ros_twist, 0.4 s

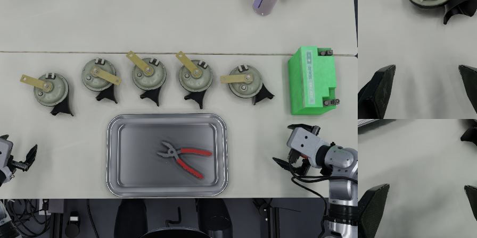R 238 -264 63, 35 56 -75, 87 -48 5, 82. L 255 378 53, 73 -20 -65, -34 -94 -9, 70. Camera 150 0 915, 18 -1 -98, -2 -100 1

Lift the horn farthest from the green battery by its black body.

right_twist: {linear: {x: -0.008, y: 0.144, z: -0.004}, angular: {x: 0.09, y: 0.00, z: 0.05}}
right_gripper: {position: 0.082}
left_twist: {linear: {x: 0.038, y: -0.035, z: 0.045}, angular: {x: -0.07, y: -0.05, z: 0.15}}
left_gripper: {position: 0.070}
